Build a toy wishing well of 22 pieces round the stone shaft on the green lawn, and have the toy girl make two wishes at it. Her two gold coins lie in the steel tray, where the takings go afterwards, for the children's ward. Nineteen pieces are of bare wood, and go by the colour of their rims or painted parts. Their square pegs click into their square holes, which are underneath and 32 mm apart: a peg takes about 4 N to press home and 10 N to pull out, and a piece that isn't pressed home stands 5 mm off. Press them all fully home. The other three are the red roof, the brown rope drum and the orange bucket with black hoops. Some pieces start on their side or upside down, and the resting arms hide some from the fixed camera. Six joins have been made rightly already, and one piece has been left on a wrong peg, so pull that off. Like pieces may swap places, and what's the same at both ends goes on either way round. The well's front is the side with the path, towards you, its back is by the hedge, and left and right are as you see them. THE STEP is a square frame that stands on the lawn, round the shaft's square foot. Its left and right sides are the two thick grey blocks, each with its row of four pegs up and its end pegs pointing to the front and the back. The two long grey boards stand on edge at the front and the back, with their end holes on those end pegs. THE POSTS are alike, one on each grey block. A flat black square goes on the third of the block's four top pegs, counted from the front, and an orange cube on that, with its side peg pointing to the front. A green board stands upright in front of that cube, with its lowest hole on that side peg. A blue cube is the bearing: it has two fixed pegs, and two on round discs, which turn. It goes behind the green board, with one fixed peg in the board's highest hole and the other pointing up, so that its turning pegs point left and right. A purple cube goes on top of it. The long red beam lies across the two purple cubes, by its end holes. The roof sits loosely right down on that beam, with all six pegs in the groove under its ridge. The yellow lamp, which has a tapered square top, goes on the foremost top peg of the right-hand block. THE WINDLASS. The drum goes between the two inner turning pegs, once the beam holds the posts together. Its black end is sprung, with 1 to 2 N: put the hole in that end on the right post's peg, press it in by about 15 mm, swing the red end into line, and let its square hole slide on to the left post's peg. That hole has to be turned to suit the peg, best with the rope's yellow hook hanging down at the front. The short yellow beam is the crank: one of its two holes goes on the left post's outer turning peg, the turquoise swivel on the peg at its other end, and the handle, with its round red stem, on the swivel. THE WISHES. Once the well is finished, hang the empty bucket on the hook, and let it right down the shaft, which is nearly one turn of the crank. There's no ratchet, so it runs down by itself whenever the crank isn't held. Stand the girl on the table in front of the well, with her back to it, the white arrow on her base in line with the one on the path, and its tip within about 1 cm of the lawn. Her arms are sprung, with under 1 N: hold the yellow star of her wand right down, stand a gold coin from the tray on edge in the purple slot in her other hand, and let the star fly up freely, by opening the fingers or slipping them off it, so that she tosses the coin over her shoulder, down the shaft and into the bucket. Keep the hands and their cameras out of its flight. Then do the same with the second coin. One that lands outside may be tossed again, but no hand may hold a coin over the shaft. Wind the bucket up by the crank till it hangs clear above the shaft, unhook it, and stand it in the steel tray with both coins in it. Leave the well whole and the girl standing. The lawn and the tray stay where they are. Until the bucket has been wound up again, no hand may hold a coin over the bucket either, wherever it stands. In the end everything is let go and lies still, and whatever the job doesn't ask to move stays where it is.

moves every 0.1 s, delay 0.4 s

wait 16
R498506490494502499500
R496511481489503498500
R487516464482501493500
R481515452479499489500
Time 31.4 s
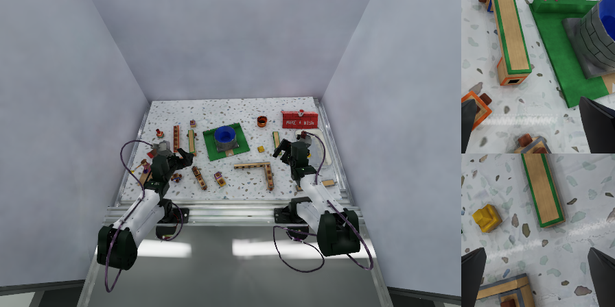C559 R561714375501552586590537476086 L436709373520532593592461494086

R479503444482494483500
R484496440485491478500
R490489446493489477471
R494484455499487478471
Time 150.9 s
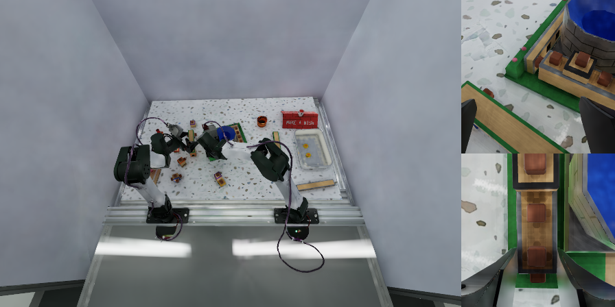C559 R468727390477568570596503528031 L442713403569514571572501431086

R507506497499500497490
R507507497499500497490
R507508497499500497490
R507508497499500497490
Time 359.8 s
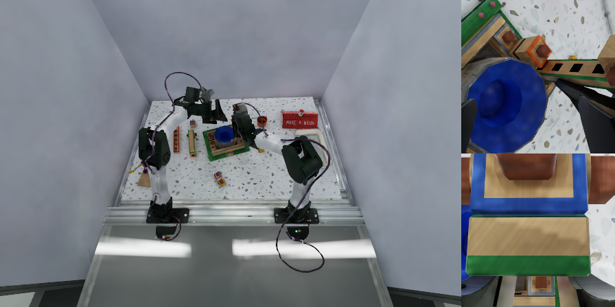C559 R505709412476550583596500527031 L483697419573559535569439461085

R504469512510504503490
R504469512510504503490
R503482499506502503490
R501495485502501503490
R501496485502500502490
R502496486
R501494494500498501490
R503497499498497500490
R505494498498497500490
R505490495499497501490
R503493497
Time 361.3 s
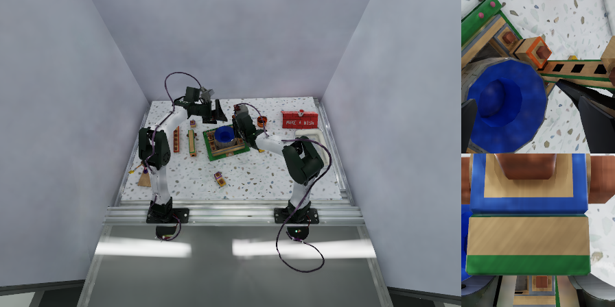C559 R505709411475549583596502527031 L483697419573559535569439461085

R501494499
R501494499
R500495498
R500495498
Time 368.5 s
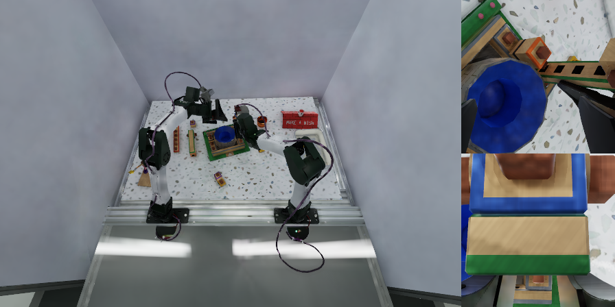C559 R506709410474551582595501530031 L483697420573559535569439461085

R499493509502503501490
R499489511504503502490
R499490510504503502490
R500490508503503502490
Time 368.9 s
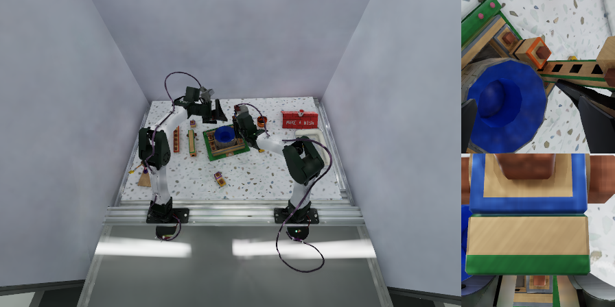C559 R505709411474551582595501530031 L483697420573559535569439461085

R499490508503503502490
R499490508503503502490
R499490508503503502490
R499490508503503502490
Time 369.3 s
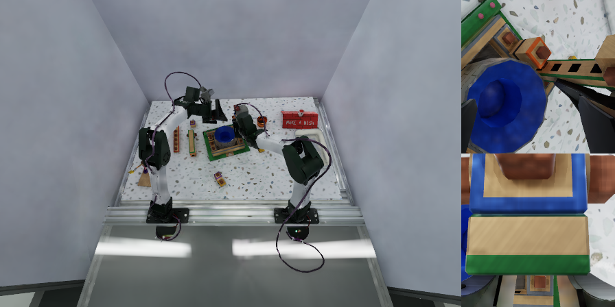C559 R505709411474550582595501530031 L483697420573559535569439461085

R499490508504503502490
R499490508504503502490
R499490508504502502490
R499490508504502501490
R500486508505502502490
R500481508506502502490
R500478509507502502490
R501474509507502503490
R501474509507502503490
R501473508508503503490
R501473508508503503490
R502472508508503503490
R502472508508503503490
R502471508508502503490
R502470508508502503490
R502470508508503503490
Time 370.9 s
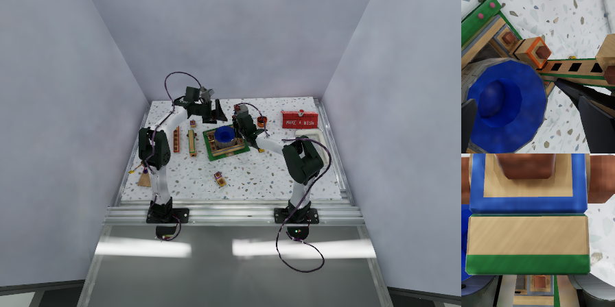C559 R505709412474550582596501529031 L483697420573559535569439461085

R502470508508503503490
R502470508508502503490
R502471507508502503490
R502471507508502503490
R502471507508502503490
R502471507508502503490
R502471507508502503490
R502471507508502502490
R501474507507502502490
R500479506506501502490
R500486504504501502490
R500488503503500501490
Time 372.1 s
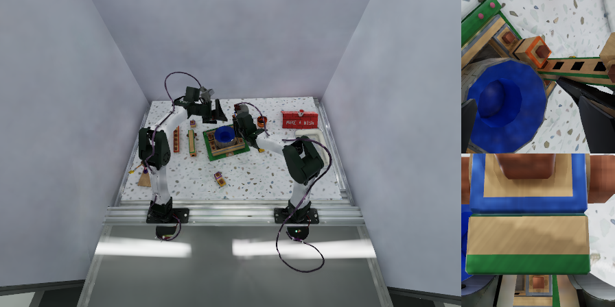C559 R506708412475549583596501528031 L483697420573559535569439461085

R500488502503500501490
R500488502503500501490
R500489502503500501490
R500489502503500501490
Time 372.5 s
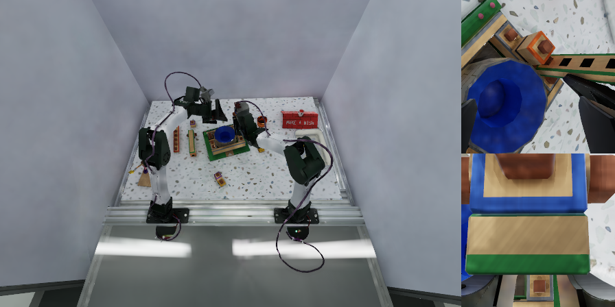C559 R506705413475547585596501527031 L483697420573559535569439461085

R500488502503500501490
R500489502503500501490
R500489502503500501490
R500488502503500501490
R500489502503500501490
R500488502503500501490
R500488502503500501490
R500488502503500501490
R500489502503500501490
R500488502503500501490
R500489502503500501490
R500491502503500501490
R500492501
R499494501
R499496500502500501490
R499498500
R499499499501500500490
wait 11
R504499490
R508500479
R507501480
R506504485
R498518496494498498490
R496538499488496495490
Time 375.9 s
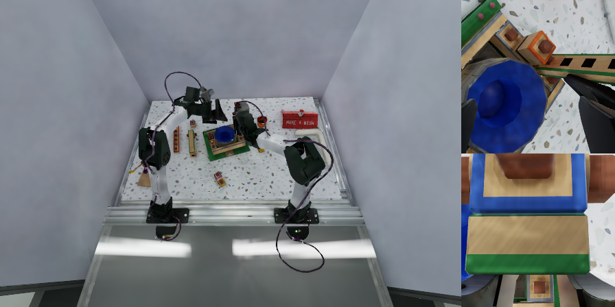C559 R506704412475545586596501527031 L483697420573559535569439461085

R495547497485495493490
R494550497484495493490
R491549493484494493490
R489548490484494493490
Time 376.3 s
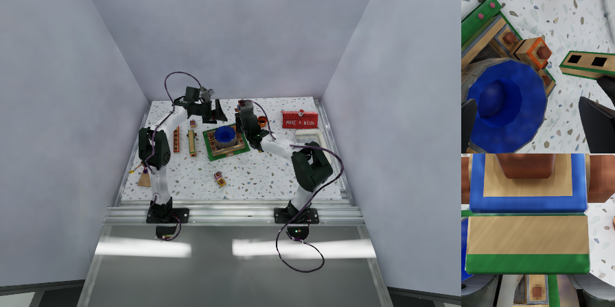C559 R508694412477534591597503524031 L483697420573559535569439461085

R491545491484494494490
R495543494485495494490
R495541492485495494490
R493540490485494494490
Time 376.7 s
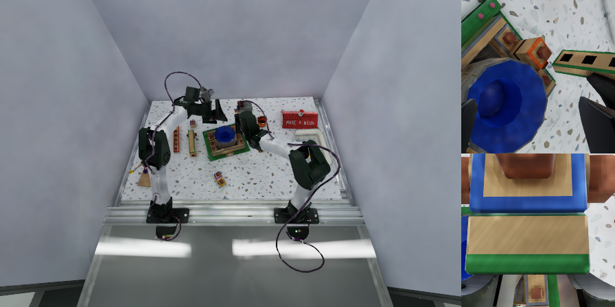C559 R507697412477536590597502524031 L483697420573559535569439461085

R492540489485494494490
R494541489485494494490
R495542489485494494490
R495543489485494494490
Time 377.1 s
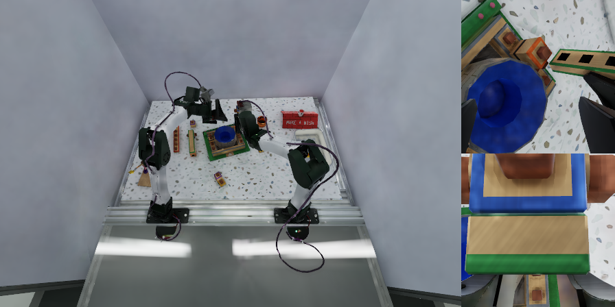C559 R507698413477537590597502524031 L483697420573559535569439461085

R495543489485494494490
R494543489485494494490
R494543489485494494490
R494543489485494494490
R495543489485494494490
R495543489485494494490
R496540489486495494490
R496535489487495495490
R496532490488495495490
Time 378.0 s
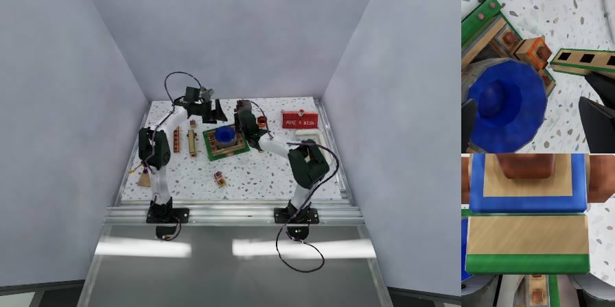C559 R507697413477536590597502524031 L483697420573559535569439461085

R497532490488496495490
R496533490488496495490
R497533490488496495490
R497533490488496495490
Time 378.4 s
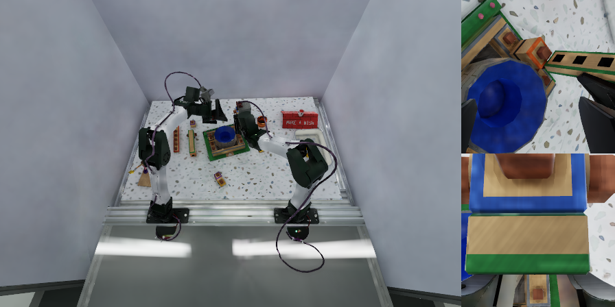C559 R506700413477538589597502525031 L483697420573559535569439461085

R497533490488496495490
R497532490488496495490
R497532490488496495490
R497530490488496496490
R498529490489496496490
R498529490489496496490
R498529490489496496490
R498529490489496496490
R498529490489496496490
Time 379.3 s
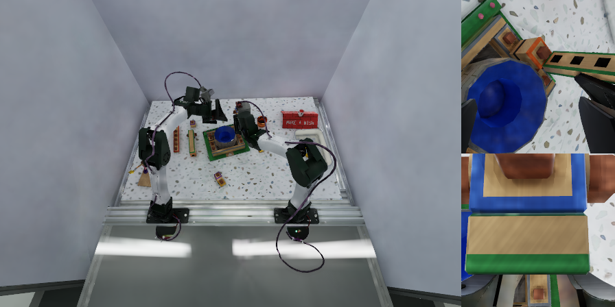C559 R506700413476539589597502525031 L483697420573559535569439461085

R499529490489497495490
R499529490489497495490
R500529490489497495490
R501529489489497495490
R502529489489498495490
R502529489489498495490
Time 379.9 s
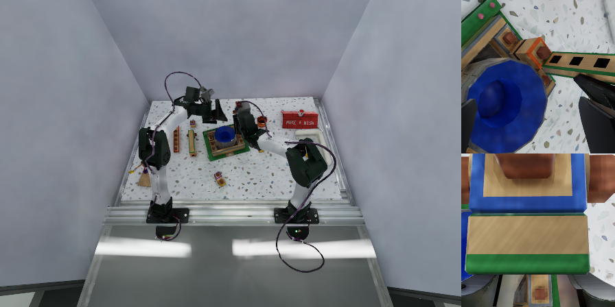C559 R506700413476539589597502526031 L483697420573559535569439461085

R502529489489498495490
R502529489489498495490
R502529489489498495490
R502529489489498495490
R502529489490498495490
R503529489490498495490
R503528488490498495490
R503528488490498495490
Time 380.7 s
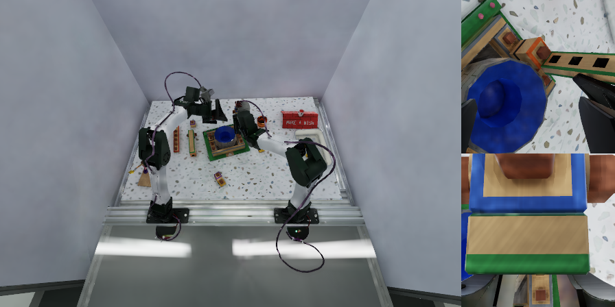C559 R505700414476540588597502526031 L483697420573559535569439461085

R508529474489496497490
R513530459488494499490
R514531460488495498490
R514530465488496496490
R506511489495500497490
R501502501498501497490
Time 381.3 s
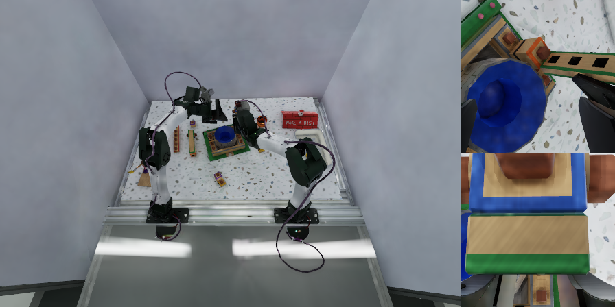C559 R505700413474540588596503527031 L483697420573559535569439461085

R501504502497501496490
R501507502496501496490
R502510499496501495490
R504513497495500495490
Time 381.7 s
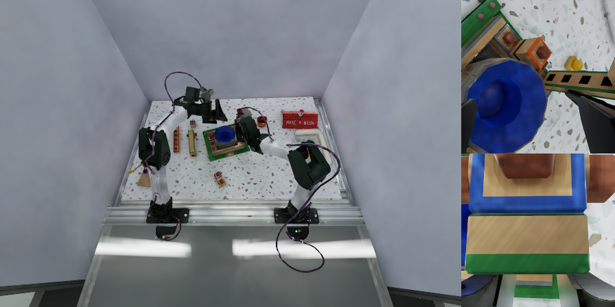C559 R508709405472550582595503530031 L483697420573559535569439461085

R504516495495500495490
R504519493494500494490
R504521494493500494490
R504524494493500493490
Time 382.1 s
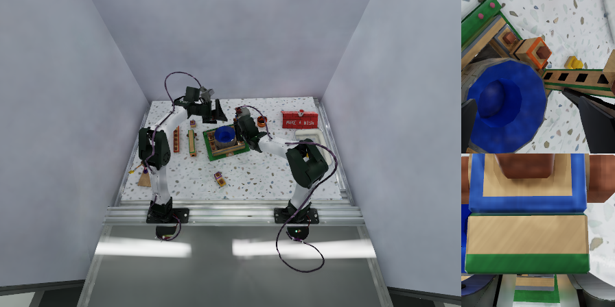C559 R507709407473552581595502530031 L483697420573559535569439461085

R505523495493500494490
R506522495494501494490
R507516493495501495490
R507504494498501497490
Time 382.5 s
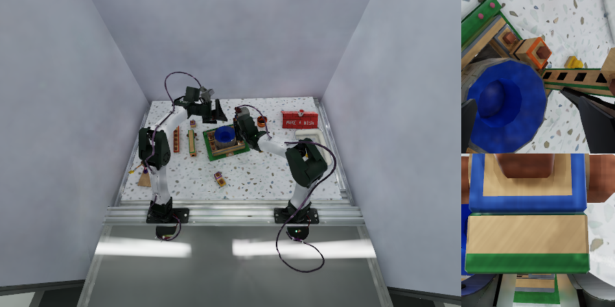C559 R506709407473552581595502530031 L483697420573559535569439461085

R507504494498501497490
R507504494498501497490
R507504494498501497490
R507504494498501497490
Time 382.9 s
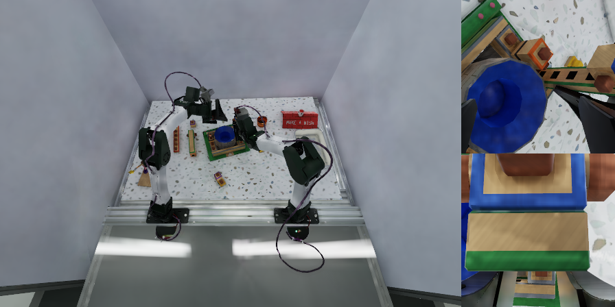C559 R506712408474554580595501530031 L483697420573559535569439461085

R507504494498501497490
R507504495498501497490
R507504495498501497490
R506504495498501497490
R506504495498501497490
R506504495498501497490
R506504495498501497490
R506504495498501497490
R506504495498501497490
R506503496498501497490
R506503496498501497490
R505503496498501497490
R505503496498501497490
R506503496498501497490
R505503496498501497490
R505503496498501497490
R508503495499501497490
R510504494500502497490
R510501495501502497490
R510499496501502497490
R510496497502502497490
R510494497502502498490
R508494500502502497490
R505495504502502497490
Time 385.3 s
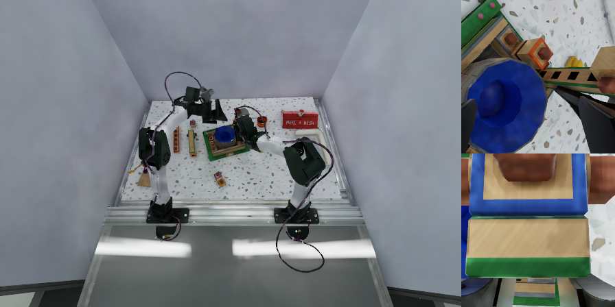C559 R506712407474553580595501530031 L483697420573559535569439461085

R504494505502502498490
R504492505502502499490
R504492505502502498490
R505492505502502498490
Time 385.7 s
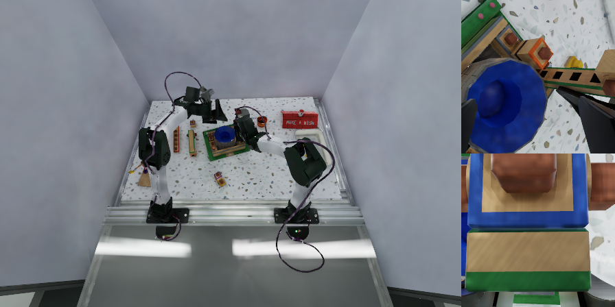C559 R507712407474553581595501530031 L483697420573559535569439461085

R505492505502502498490
R504492505502502498490
R504492505502502498490
R505492505502502498490
R504492505502502498490
R504492505502502498490
R504492505502502499490
R504492505502502498490
R504492505502502498490
R504492505502502499490
R505492505502502499490
R510488504501504496490
R515485504499507493490
R512483504500506494490
R508482506502504497490
R505485508504503498490
R503485510504503498490
R502485512504503498490
R501485513504503498490
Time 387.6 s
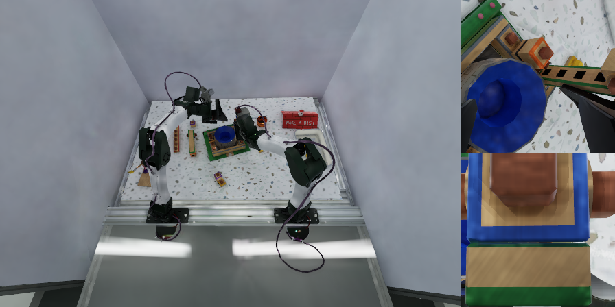C559 R508711407477555580596500528032 L483697420573559535569439461085

R500487515504503498490
R499489516505503499490
R495489519506502500490
R491488521506501502490
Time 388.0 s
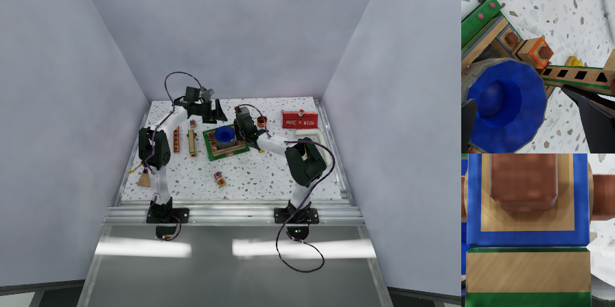C559 R508710407478556580596499527031 L483697420573559535569439461085

R490485523508501503490
R490481525510501505490
R490480523510501505490
R489479523510501506490
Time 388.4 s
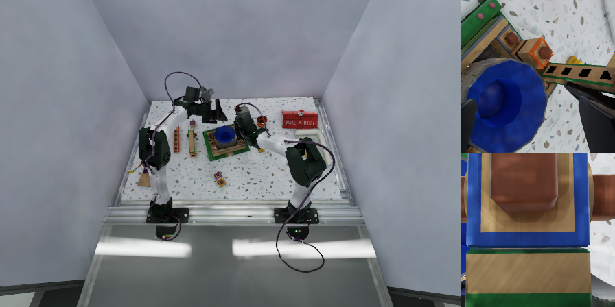C559 R509710407481557580597497526031 L483697420573559535569439461085

R488479522510501506490
R488479522510501506490
R488479522510500506490
R488478522510500506490
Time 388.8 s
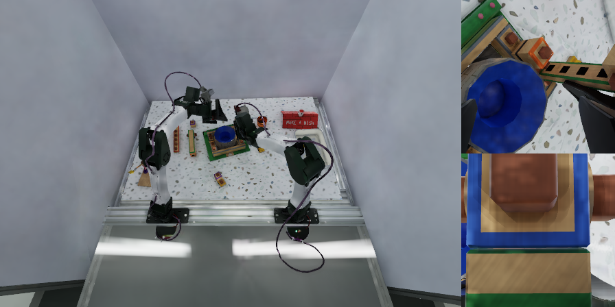C559 R509710408482558579597495525031 L483697420573559535569439461085

R488478522510500506490
R488478522510500506490
R488478522510500506490
R488478522510500506490
R488479520510500506490
R489480518509501507490
R490480516509501507490
R490480516509501507490
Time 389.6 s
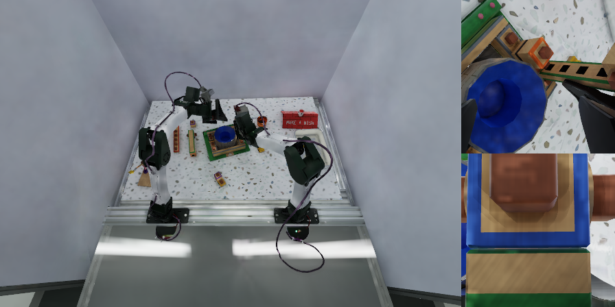C559 R509710408482558580597495525031 L483697420573559535569439461085

R490480516510501507490
R490480516510501507490
R490480516510501507490
R490480516510501507490
